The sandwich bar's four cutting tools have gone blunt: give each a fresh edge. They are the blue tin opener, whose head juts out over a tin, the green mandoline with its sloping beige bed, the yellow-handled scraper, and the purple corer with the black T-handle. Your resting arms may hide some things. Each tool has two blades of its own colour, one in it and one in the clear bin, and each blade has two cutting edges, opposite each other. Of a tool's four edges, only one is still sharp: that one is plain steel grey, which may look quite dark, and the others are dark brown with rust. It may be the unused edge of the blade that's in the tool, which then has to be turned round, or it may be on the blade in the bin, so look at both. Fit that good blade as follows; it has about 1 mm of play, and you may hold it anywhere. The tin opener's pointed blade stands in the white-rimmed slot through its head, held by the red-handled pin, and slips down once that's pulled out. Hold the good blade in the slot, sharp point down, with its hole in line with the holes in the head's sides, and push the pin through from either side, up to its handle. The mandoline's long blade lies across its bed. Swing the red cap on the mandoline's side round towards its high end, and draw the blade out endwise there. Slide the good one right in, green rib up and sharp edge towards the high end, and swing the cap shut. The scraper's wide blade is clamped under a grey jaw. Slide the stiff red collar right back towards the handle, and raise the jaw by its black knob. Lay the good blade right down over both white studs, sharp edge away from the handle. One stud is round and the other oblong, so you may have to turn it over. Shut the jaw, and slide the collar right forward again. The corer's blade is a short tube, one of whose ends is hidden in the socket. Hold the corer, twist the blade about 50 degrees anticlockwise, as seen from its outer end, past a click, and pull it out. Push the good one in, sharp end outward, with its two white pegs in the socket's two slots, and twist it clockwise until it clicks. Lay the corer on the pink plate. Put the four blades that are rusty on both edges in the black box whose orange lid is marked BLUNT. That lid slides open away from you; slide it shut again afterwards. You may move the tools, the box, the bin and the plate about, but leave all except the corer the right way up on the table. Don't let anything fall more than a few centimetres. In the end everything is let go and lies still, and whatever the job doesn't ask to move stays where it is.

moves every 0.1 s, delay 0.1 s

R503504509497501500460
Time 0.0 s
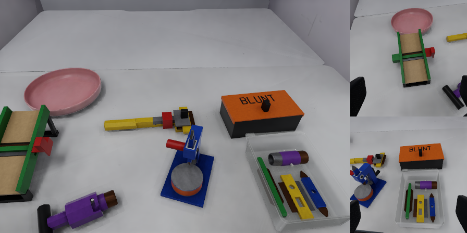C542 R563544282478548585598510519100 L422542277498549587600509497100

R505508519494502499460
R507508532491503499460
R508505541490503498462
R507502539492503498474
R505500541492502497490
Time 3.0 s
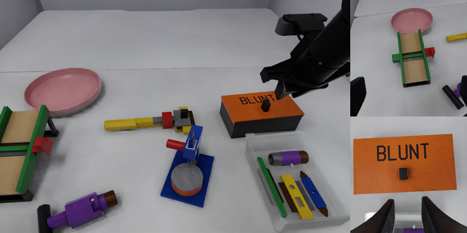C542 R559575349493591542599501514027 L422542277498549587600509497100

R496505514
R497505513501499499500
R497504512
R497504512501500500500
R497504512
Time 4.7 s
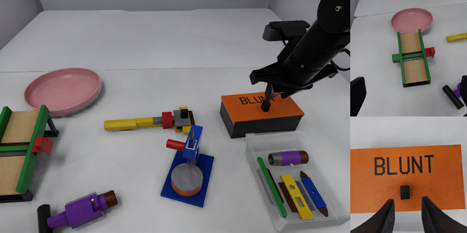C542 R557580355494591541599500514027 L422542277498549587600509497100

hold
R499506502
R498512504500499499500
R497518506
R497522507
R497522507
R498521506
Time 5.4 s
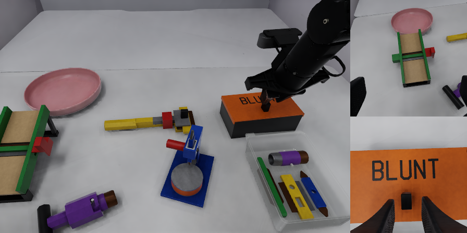C542 R556586358494591541599500515027 L422542277498549587600509497100

R499516504
R500511503
R501506501
R501503500
hold
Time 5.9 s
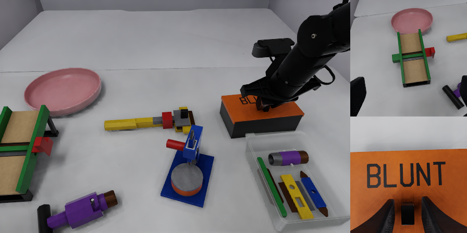C542 R555591360494591541599500515027 L422542277498549587600509497100

hold
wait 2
R501501499499500500480
R501501499499500500480
R500501499499500500491
hold
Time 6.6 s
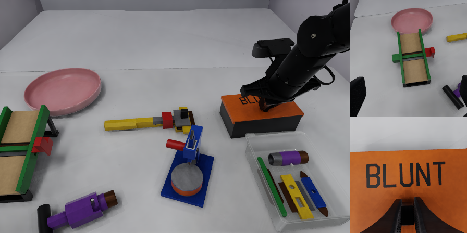C542 R555591360494591541599500515012 L422542277498549587600509497100

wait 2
R500500499500500500505
hold
R500500506
R499500514
R497499525
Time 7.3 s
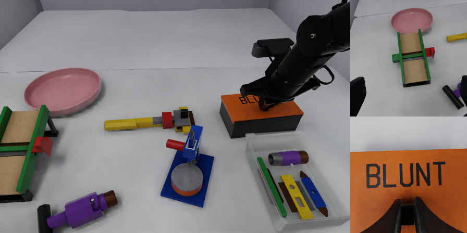C542 R555591361494591541599500515012 L422542277498549587600509497100

R496498531
R495498535
R495498536
R497499524
R497499520
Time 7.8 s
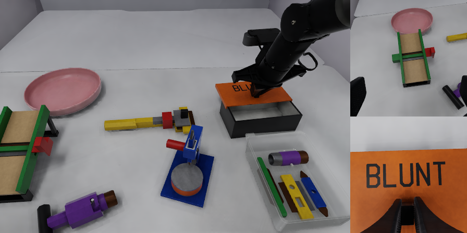C542 R553591374494591541599500515012 L422542277498549587600509497100

R498499520
R498499515
R499499511
R499499508
R500499505
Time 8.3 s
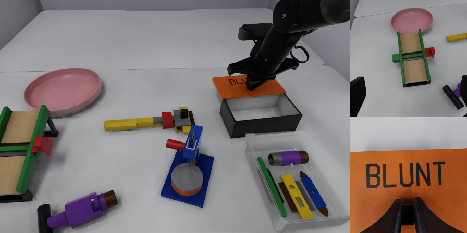C542 R552591381494591541599500515012 L422542277498549587600509497100

R500499502
hold
hold
hold
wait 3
R500500500500500500515
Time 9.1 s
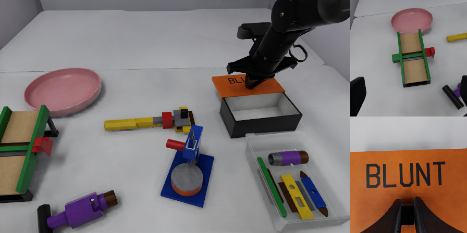C542 R552591382494591540599500515012 L422542277498549587600509497100

R501500500500500500516
R501500500500500500510
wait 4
R500494497
R499488494
R499483492
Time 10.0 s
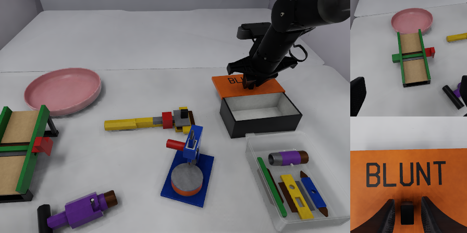C542 R552591382494591540599499516027 L422542277498549587600509497100

R499480490
R499487492
R499494493
R499499495
R499501495
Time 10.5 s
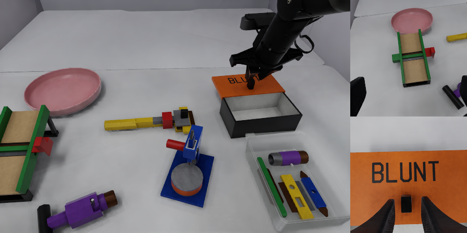C542 R552585381494591541599499516027 L422542277498549587600509497100

R499500496
R499500496
R499500497
R499500498
hold
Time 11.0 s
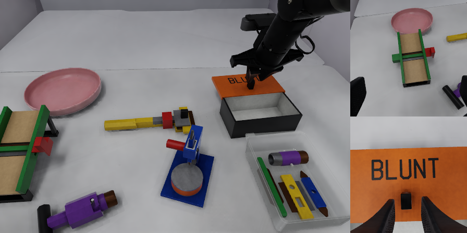C542 R553585380494591540599499515027 L422542277498549587600509497100

hold
hold
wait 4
L502501502499500496460
L505502504499499492460
L508504508497498486475
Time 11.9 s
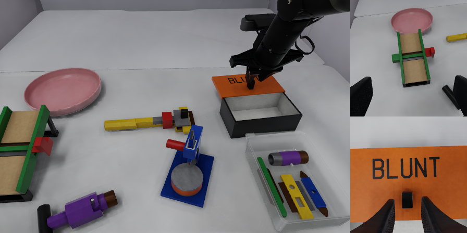C542 R552585379494591540599499515027 L423542277499549587600508497076

L510506511496497482494
L513507513494496478500
L514508514493495477500
L515508514492495476500
L516509514491495477500
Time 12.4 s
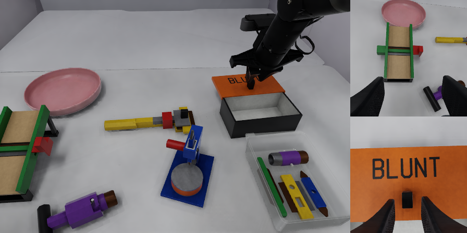C542 R552585379494591540599499515027 L426545280506555583599484503060

L516509514491494477500
L516509513490493478500
L516509513490492478500
L515509512489492478500
L515510512489491479500
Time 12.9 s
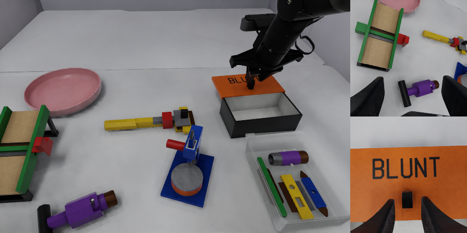C542 R552585379494591540599499515027 L431549285516563576589457516060

L515510512488490479500
L515511512488490480500
L514511511488489481500
L514511511487488482500
L515512510487488483500
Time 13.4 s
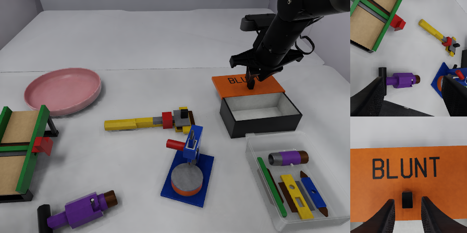C542 R552585379494591540599499515027 L436553289524569568573441534060

L513512510486487484500
L513513510486487485500
L513513510486487485500
L515513509486487485500
L515514509486486485500
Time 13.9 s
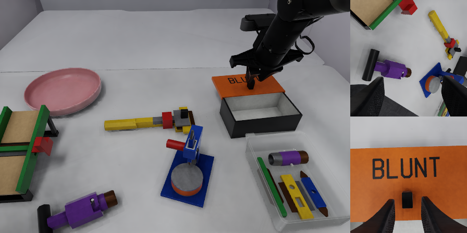C542 R552585379494591540599499515027 L441560293529576558550436559060

L515514508485486486500
L514515508485485487500
L514515508485485487500
L515515508485484488500
L515515508485484489500
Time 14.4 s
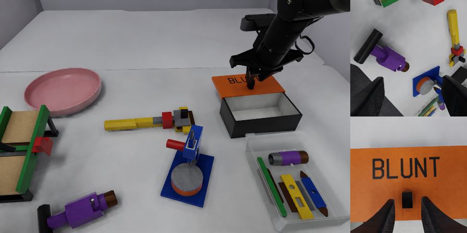C542 R552585379494591540599499515027 L446566295532582547525445580060

L515516508485483489500
L514515509485483490500
L515515509486483491500
L515516508486483491500
L514518507486482492500
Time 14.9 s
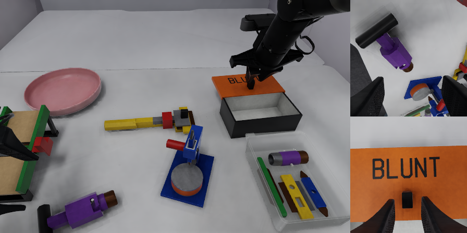C542 R552585379494591540599499515027 L450575297533587535499463593060

L514519507485482493500
L513519507485481494500
L513519506486482495500
L510513505490487496500
L509511505492489497500
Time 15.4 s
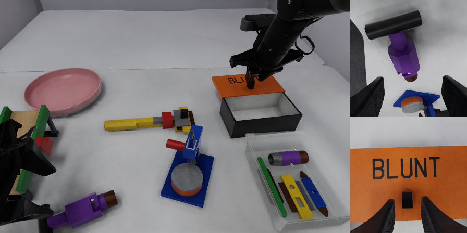C542 R552585379494591540599499515027 L454584298532592524474484595060

L508510505493491498500
L508510504494491498500
L507509504494492498500
L506505503496494499500
L506505503496495499500
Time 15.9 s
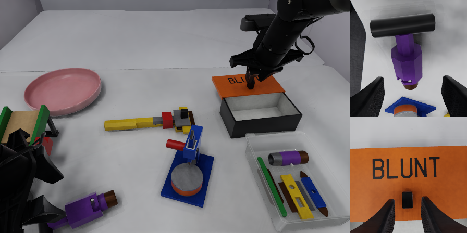C542 R552585379494591540599499515027 L456588298531593519463494593060

L506506503496494499500
L505507503496494499500
L505506503497495499500
L505503503498497499500
L504501503
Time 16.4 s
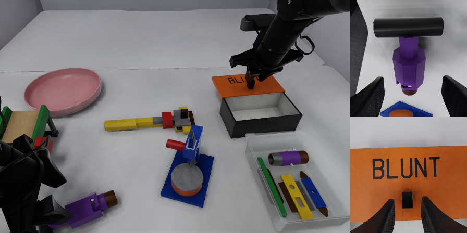C542 R552585379494591540599499515027 L457591299530594516457498590060

L504500503
L504500502
L504500502
L503499502
L503499502
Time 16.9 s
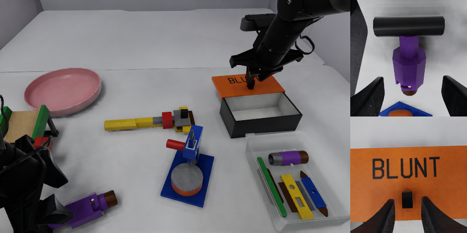C542 R552585379494591540599499515027 L457591299530594516457499590060

L502500501
hold
hold
hold
hold
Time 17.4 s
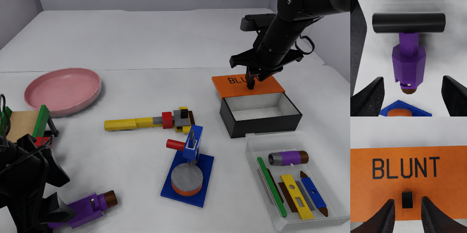C542 R552585379494591540599499515027 L458591299531594516456499590060

L501507500
L502514499499500501500
L504521499
L503523498
L502522497
L500515497
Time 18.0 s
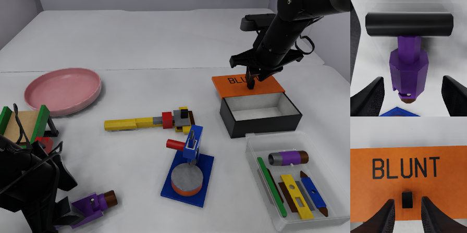C542 R552585379494591540599499515027 L460596300530594516455500589060

L500512496
L500511496
L500512496
L500512496499501502500
L499510496
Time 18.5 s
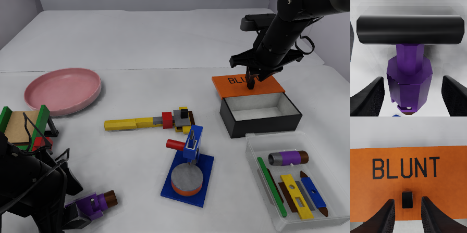C542 R552585379494591540599499515027 L461601301530594516455499589060

L499510496
L500510496
L500507496
L499505496
L497503496
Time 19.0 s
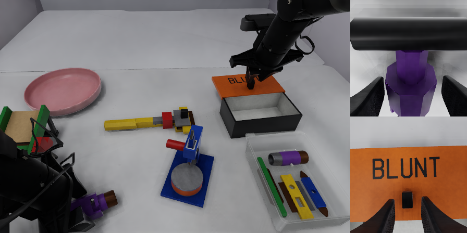C542 R552585379494591540599499515027 L462604301529594516455499589060

L497502495
L497502495
L497502495
L498502496499501500460
L498501498500501500460
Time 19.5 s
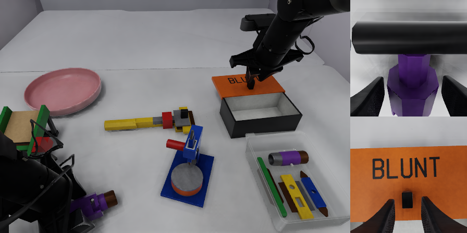C542 R552585379494591540599499515027 L462604300529594515455499589053

L499500499500500500460
L499500500500499500460
L499500499500499500460
L499500499500500500460
hold
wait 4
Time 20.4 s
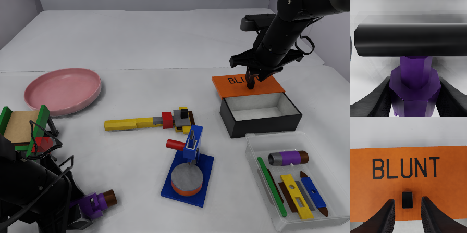C542 R552585379494591540599499515027 L461605300529594515456499590042

hold
R510494500 L500495500
R521488501 L500489500
R531487501 L504478506501500498490
R540489500500502501500 L509468511502502496490
R531488498500504503500 L518464520505504493490
R520487495499506505500 L525462527507506491490
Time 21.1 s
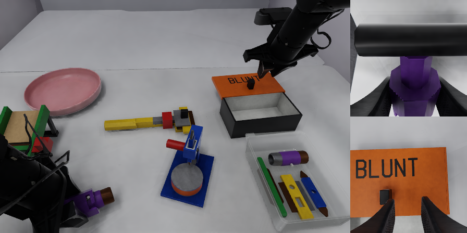C542 R561582380494591541599500514027 L461599300530594515457499590042

R510489493498506506500 L525467527507506492490
R499483490498507507500 L527469529508507490490
R492477488498509509500 L530470531509507489490
R489472487498511511500 L533470534510509488490
R486471487498512512527 L534471535510509487490
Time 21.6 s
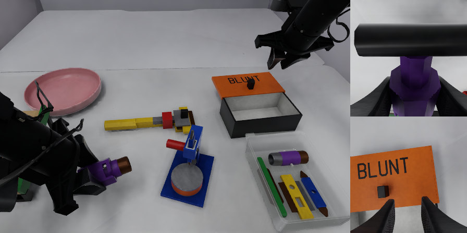C542 R563574378490590542599509505027 L470589310542589520464495593042

R484472486497513512527 L534473535510509487490
R483472487498512512515 L534473534510509487490
R483473488498512512500 L535473535510509487490
R483473489499513512500 L535473535511510487490
R484475489499512512500 L534474534510510487490
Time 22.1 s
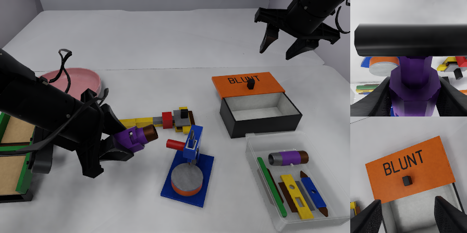C542 R557563373484589542596524487054 L482582322557579524475489596042

R484476489499513512500 L535474534510510487490
R484479488498513512500 L536473534510510486490
R484482487497512511500 L535474532510509487490
R484486486497512512500 L535473532511510486490
R484487486497512512500 L535473533511510486490
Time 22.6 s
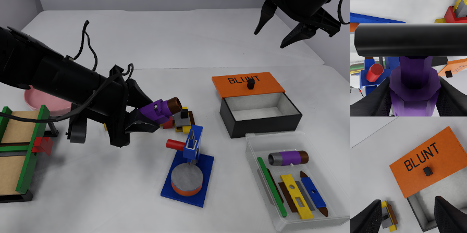C542 R551553369478586546587538470054 L493577335570567525484481597042

R484489487497512512500 L534473532511510486490
R484489488498512512500 L534473532511510486490
R484490488499513512500 L535473532511511485490
R485491490499512511500 L534474530511510486490
R484492491500513512500 L535474529511511485490
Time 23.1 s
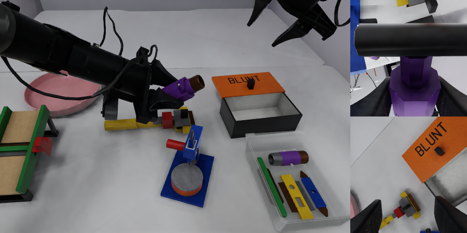C542 R544548363473584548574550454054 L505573347582552522493471595042

R484493491500513512500 L536473529511511485490
R485495492500512512500 L534473527511511485490
R486497493500511511500 L531474524510510487490
R488499494500510509500 L527476519509509488490
R489500495500509508500 L523477515508508489490
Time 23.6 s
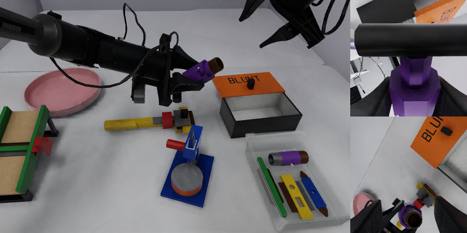C542 R538546359470580552557559443054 L516571360591537517498461592042

R491501496500508507500 L520478511507507490490
R494501498500506505500 L517479508506506492490
R496501499500505503500 L515479506505505493490
R497502499501504502500 L514479505505505493490
R497502499501503502500 L514480503504505493490
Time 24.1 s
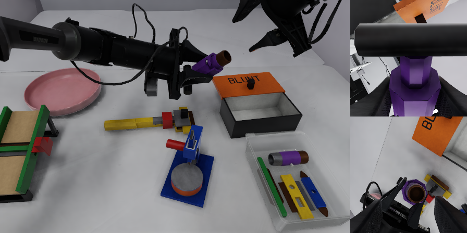C542 R534547357468578554545563437054 L522570366594530514500456590042

R498503499501503502500 L513480502504505493490
R497502499501503502500 L513480502504505494490
R497502499501503502500 L512480502504505494490
L510480500503504495490
L508482497503503496490
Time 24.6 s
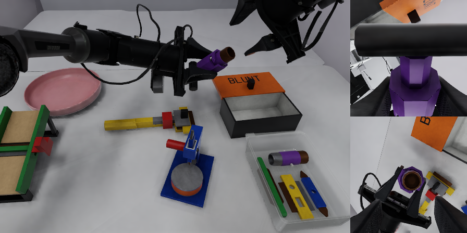C542 R533548355467577555540564435054 L524570369596525512501454589042

R501500502 L507482495502503497490
R501500502 L506482495502503497490
R501500502 L506482496502503497490
L506482496503503497490
L505485496502502497490
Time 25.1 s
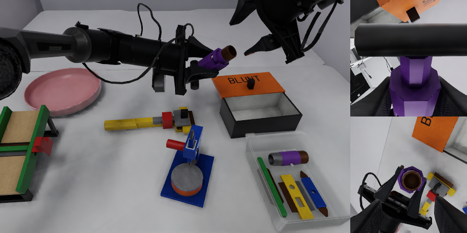C542 R533548356468576556540565435054 L525568368596524512501453588042

L503490497
L502493499
L500494501
L500494501
L500495501
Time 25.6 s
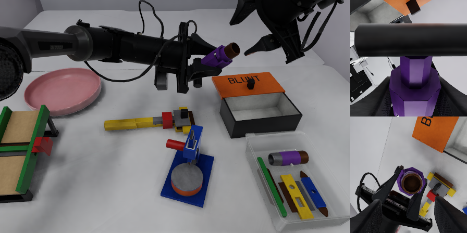C542 R533548356468576556540565435054 L526567367597523510502452588042

L500497501
hold
hold
hold
R500505505500499501500
R499511510500499502500
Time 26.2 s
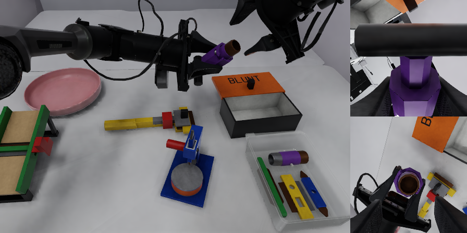C542 R533548356468576556540565435054 L526566368597522510502452588042

R497517514500498503500
R496519514500499504500
R496518512500499503500
R497512508
R497510507
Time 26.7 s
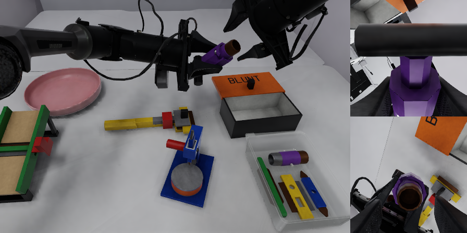C542 R531553360464575556541567438054 L526565368597522510502452588042

R498509506
R497509506
R497508506
R497507505499500502500
R495506505
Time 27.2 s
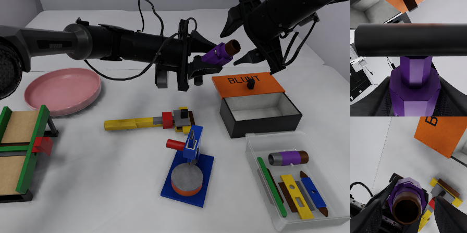C542 R530557362464575556541566438054 L526565368597522510502452588042

R495505505
R496503505
R497500504
R498497503
R498496503
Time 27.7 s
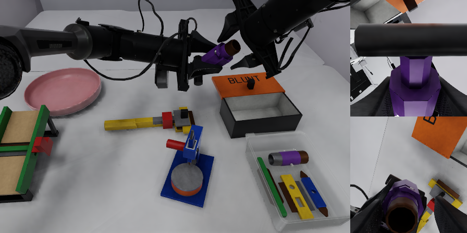C542 R530560363464575555541566437054 L526565368597522510502452588042

R498497503
R498497502
R498498502501500502460
R499498501501500501460
R499499501500500501460
